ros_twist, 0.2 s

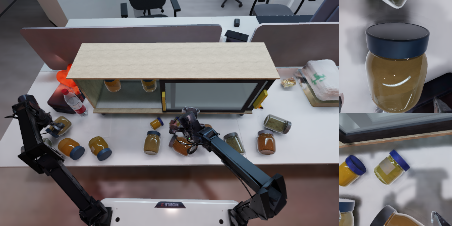R 379 -67 159, 59 21 -78, 1 -97 -25, 88. L 409 624 112, 20 17 -96, 48 84 25, 88. Camera 6 -15 891, 52 2 -85, 2 -100 -1

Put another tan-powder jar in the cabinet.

right_twist: {linear: {x: 0.027, y: -0.113, z: 0.017}, angular: {x: -0.04, y: -0.24, z: -0.03}}
right_gripper: {position: 0.089}
left_twist: {linear: {x: 0.028, y: 0.032, z: -0.143}, angular: {x: 0.01, y: -0.02, z: 0.01}}
left_gripper: {position: 0.089}
